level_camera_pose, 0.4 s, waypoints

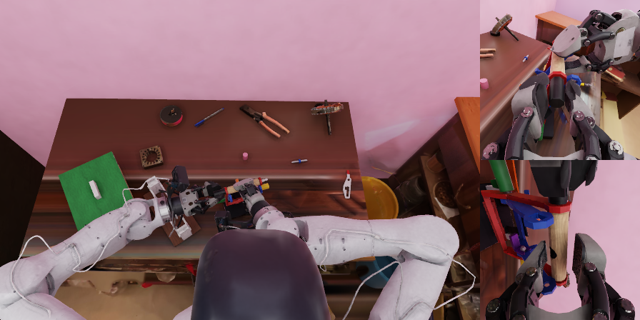R 19 914 364, -41 51 76, -17 -86 48, 32. L -50 918 346, 95 -2 32, 30 -27 -91, 18. Camera 1111, 1 90 45, 100 -1 0
R505728341459551576483414548032 L488729337595498532530473409018

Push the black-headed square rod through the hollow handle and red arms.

R510723333460551576483414548033 L488729337595498532530473408000
